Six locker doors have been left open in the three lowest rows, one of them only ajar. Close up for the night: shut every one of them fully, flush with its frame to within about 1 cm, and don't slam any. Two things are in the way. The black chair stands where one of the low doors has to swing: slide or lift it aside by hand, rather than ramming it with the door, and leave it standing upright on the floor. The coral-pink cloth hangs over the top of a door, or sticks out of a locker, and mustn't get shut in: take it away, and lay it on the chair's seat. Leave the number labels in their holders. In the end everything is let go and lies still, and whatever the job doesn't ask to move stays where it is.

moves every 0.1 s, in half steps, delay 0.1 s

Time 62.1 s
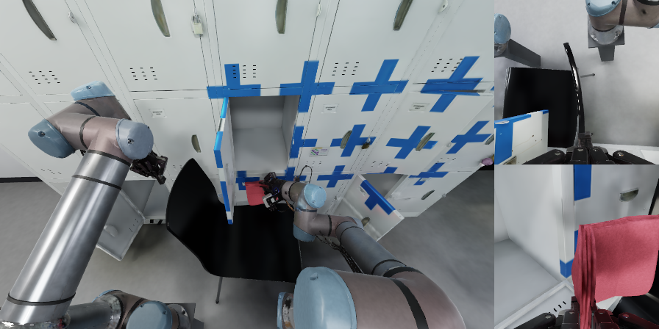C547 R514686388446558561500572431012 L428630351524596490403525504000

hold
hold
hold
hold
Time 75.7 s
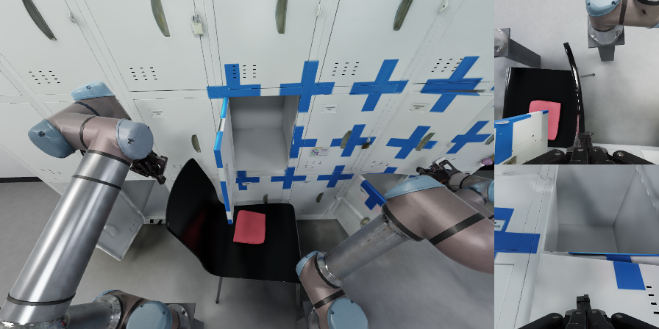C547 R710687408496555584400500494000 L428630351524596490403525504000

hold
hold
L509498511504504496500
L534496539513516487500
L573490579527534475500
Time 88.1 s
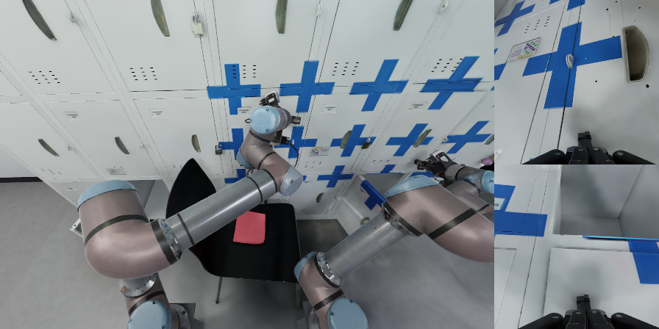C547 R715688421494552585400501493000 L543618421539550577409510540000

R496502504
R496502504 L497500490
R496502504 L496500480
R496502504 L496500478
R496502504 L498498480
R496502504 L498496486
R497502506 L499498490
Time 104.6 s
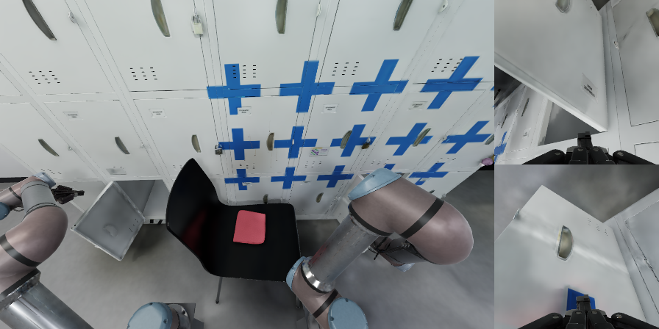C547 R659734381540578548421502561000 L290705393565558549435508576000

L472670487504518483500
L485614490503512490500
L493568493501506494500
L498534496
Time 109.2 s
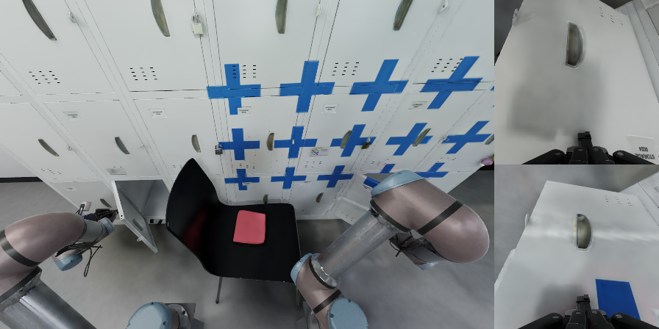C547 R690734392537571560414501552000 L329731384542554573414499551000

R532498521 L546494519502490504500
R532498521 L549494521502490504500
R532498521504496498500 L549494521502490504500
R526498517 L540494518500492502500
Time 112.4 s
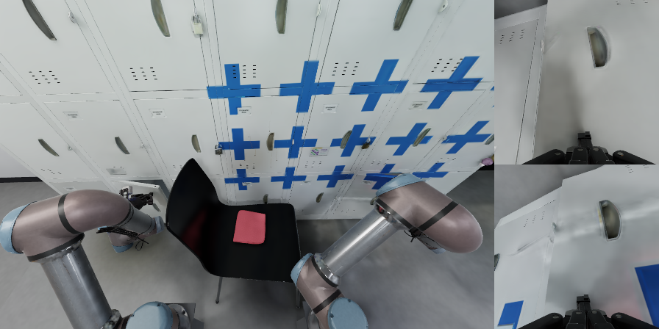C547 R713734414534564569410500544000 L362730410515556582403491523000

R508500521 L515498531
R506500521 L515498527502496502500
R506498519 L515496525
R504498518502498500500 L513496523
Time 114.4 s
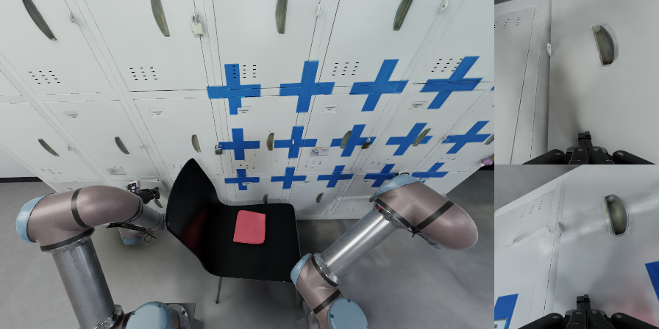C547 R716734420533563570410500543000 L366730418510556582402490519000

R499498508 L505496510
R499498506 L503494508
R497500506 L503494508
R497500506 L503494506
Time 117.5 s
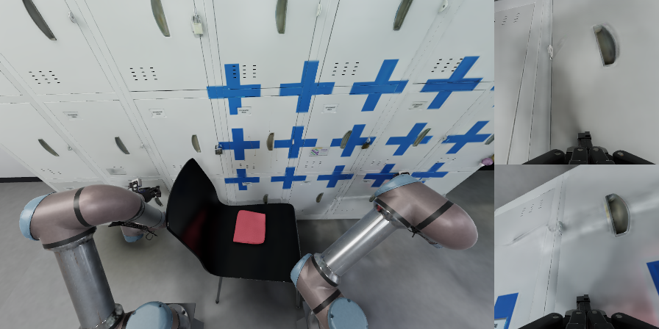C547 R717734420533563570409500543000 L367730420509556582402489518000

R497498508
R497500508
R497500510
R497500510
R497500510
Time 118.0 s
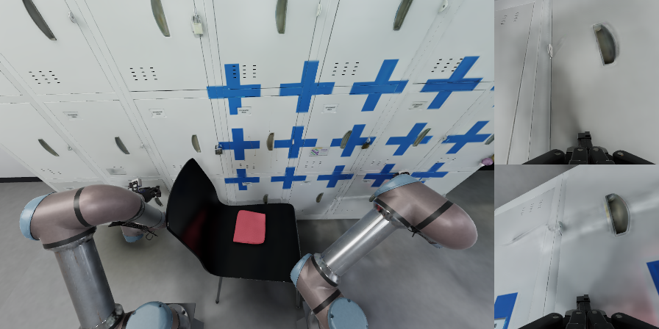C547 R717734420533563570409500542000 L367730420509556582402489518000

R497500510
R497500510
R497500508
R497500508
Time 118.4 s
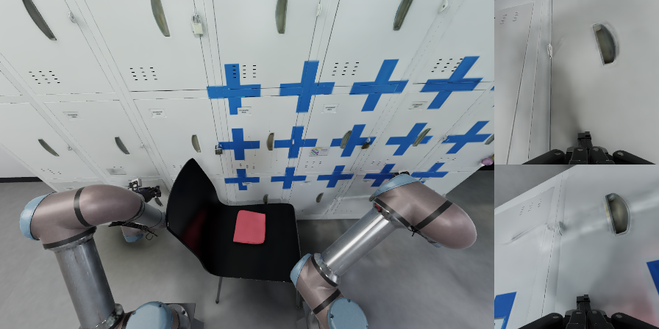C547 R717734421533563570409500542000 L367730420509556583402489518000

R497500510
R497500508
R497500510
R497498510
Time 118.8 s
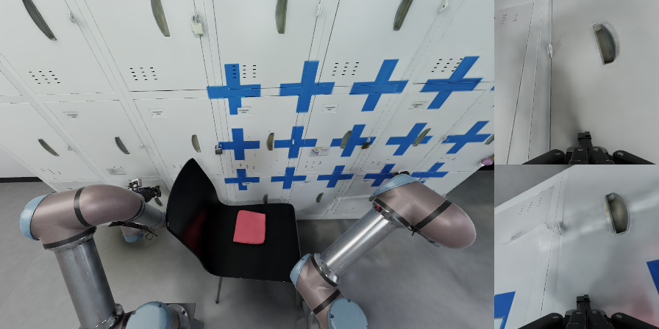C547 R717734422533563570409500542000 L367730420509556583402489518000

R497500508
R497500510
R495498513
R500500500
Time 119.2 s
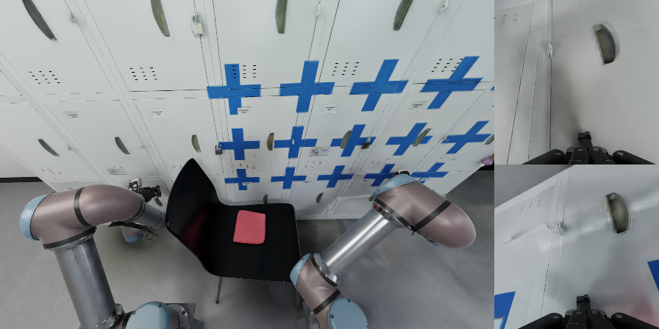C547 R717734422534563570410501543000 L367730420509556583402489518000

hold
R500500498
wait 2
R502470460500500500540 L500474460498500500540
R501444419500500500540 L499446420498500500540
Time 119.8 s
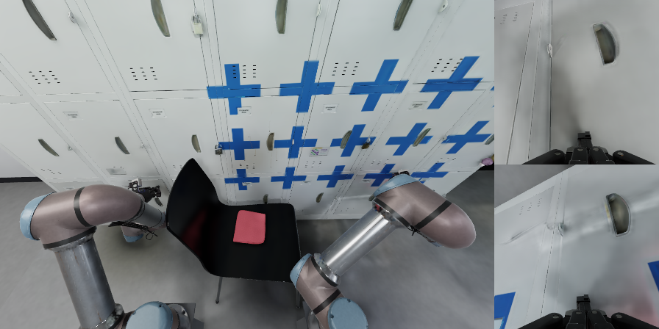C547 R717734422533563570409500542000 L367730420509556582402489518000

R501418383500502500540 L499418381500500500540
R501400359500502500540 L499402357500500500540
R500420385500500500540 L499420383500500500540
R497444420500500500540 L501444417500500500540
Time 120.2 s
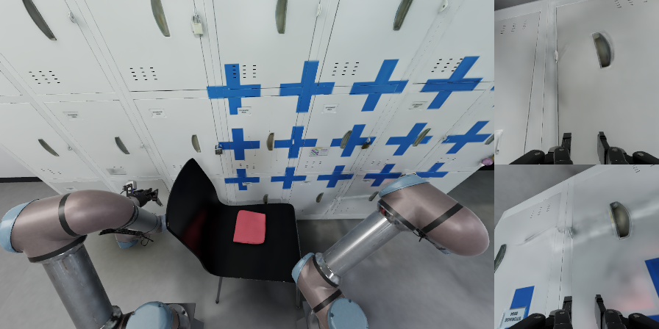C547 R717725408533563570410500543040 L367721406509556582402489518040

R497466454500500500540 L501468452500500500540
R497482476500500500540 L499484476500500500540
R499490488500500500539 L499492488500500500534
R499494494500500500525 L499496494500500500519
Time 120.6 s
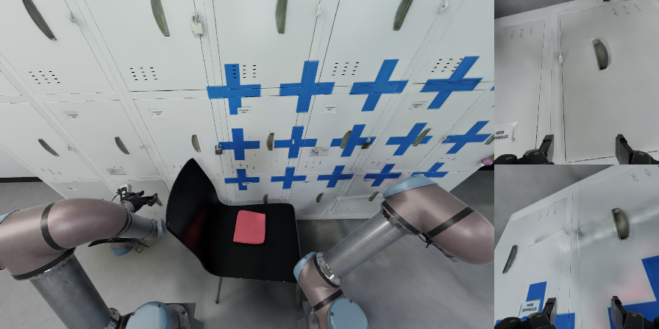C547 R717721402533563570410500543069 L367717401510556582402490519074

R500496498500500500511 L500496498500500500508
R500498500500500500507 L500498500500500500507
hold
hold
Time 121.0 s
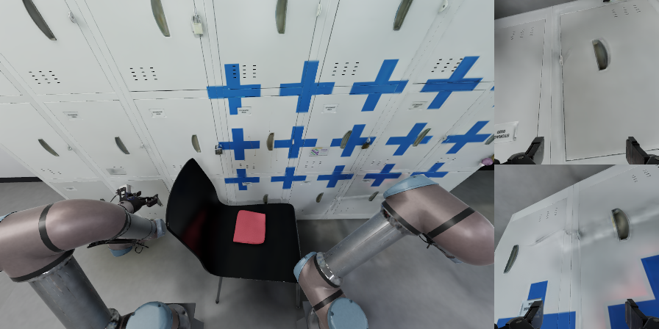C547 R717721402533563570410500543087 L367717400510556582402490519088

hold
hold
hold
hold
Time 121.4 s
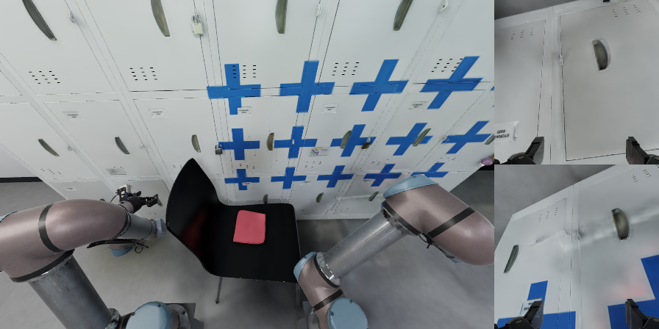C547 R717721402533563570410500543087 L367717400510556582402490519088

hold
hold
hold
hold
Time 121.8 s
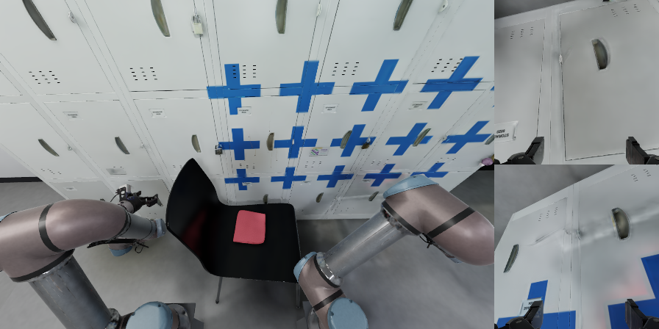C547 R717720402533563570410500543087 L367717400510556582402490519088

hold
hold
hold
hold
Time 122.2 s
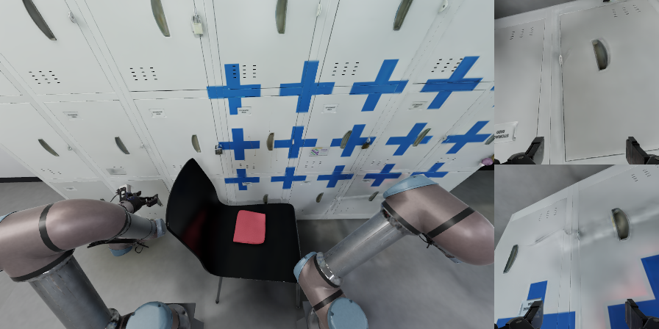C547 R717721402533563570410500543087 L367717400509556582402490518088

done
